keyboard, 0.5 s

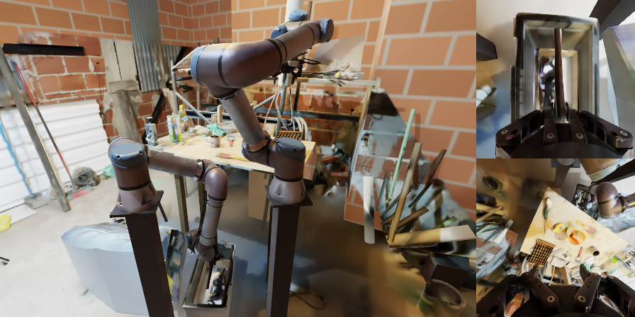R 227 102 1209, -6 88 48, -100 -3 -8, 87. L -172 1192 1086, -1 100 0, -100 -1 10, 27. Camera 1443, 0 39 92, 100 1 0

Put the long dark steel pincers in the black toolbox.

L> f30 w1 x27
